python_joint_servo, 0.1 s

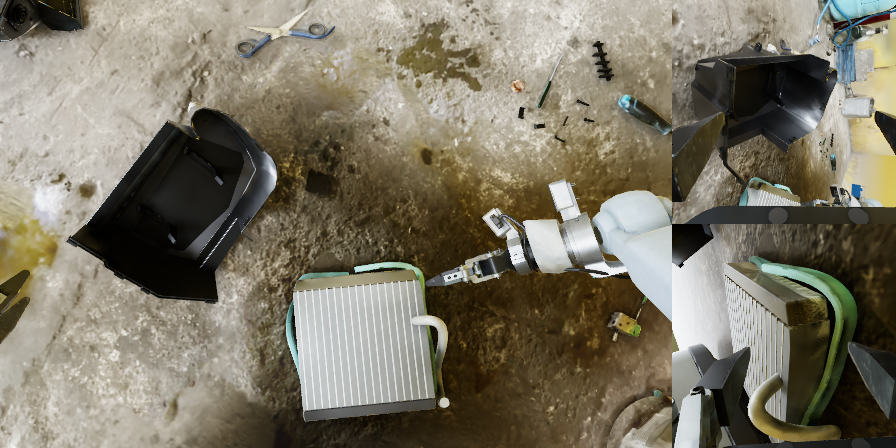R joints -11 52 -95 34 93 -28 -73, 332 -250 80, -24 77 -59, 15 -57 -81, 72. L joints -26 -42 162 -111 165 -32 83, 320 297 268, 80 -41 -44, 28 -39 87, 100. Camera 306 8 878, 14 -11 -98, -1 -99 11
right.servo_j([-0.194, 0.913, -1.649, 0.591, 1.624, -0.495, -1.274])
right.gripper.move(0.072)
left.servo_j([-0.449, -0.734, 2.826, -1.939, 2.875, -0.550, 1.448])
left.gripper.move(0.100)

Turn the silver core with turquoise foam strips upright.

right.servo_j([-0.192, 0.925, -1.682, 0.585, 1.646, -0.485, -1.268])
right.gripper.move(0.073)
left.gripper.move(0.101)
